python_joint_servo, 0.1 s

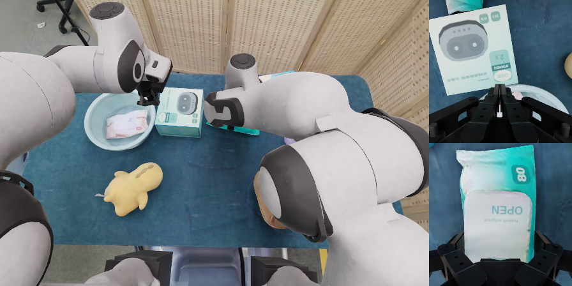R joints 20 36 -2 -111 2 146 73, 588 -63 28, -1 -1 -100, -98 20 1, 85. L joints 2 9 -6 -124 -3 132 56, 552 208 197, -1 -6 -100, -98 21 0, 1. Camera 155 -3 853, 37 1 -93, 5 -100 0
right.servo_j([0.347, 0.627, -0.033, -1.933, 0.026, 2.548, 1.278])
right.gripper.move(0.085)
left.servo_j([0.042, 0.154, -0.099, -2.162, -0.058, 2.309, 0.979])
left.gripper.move(0.001)

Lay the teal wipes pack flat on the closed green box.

right.servo_j([0.319, 0.656, -0.025, -1.949, 0.031, 2.599, 1.245])
left.gripper.move(0.000)
